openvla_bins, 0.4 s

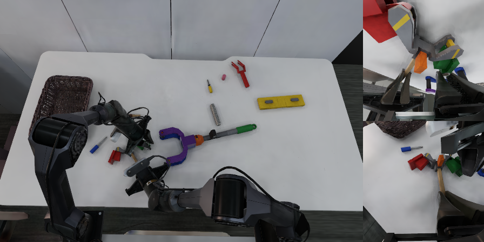R -148 183 876, -41 -22 89, 81 -53 24, 9. L -127 91 905, 44 55 71, 39 -83 40, 17. Camera 903, 3 -41 -91

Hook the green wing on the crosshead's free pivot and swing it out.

128 128 128 128 128 128 0 122 126 129 128 128 128 0
